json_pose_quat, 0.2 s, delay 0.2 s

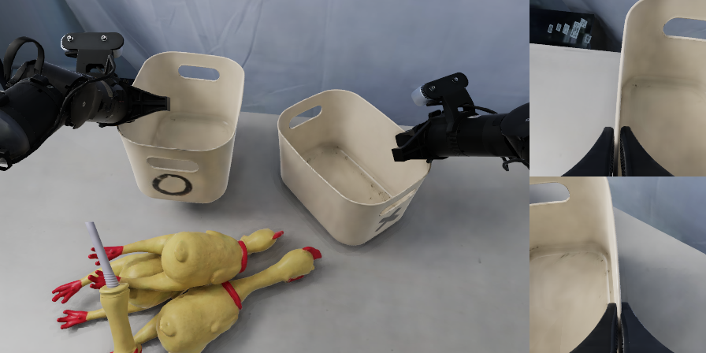R 577 -194 137, 54 48 -69, 60 -80 -8, 4. L 539 263 196, 69 6 -72, 9 -100 1, 3. Camera 71 -16 651, 61 8 -79, 12 -99 0
{"right": {"position": [0.577, -0.194, 0.137], "rotation": [0.159, -0.876, -0.278, -0.360], "gripper": 0.004}, "left": {"position": [0.539, 0.263, 0.196], "rotation": [0.012, -0.926, -0.046, -0.375], "gripper": 0.003}}

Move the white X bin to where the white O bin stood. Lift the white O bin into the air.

{"right": {"position": [0.588, -0.155, 0.172], "rotation": [0.132, -0.898, -0.202, -0.369], "gripper": 0.000}, "left": {"position": [0.539, 0.294, 0.279], "rotation": [-0.012, -0.920, -0.046, -0.389], "gripper": 0.000}}
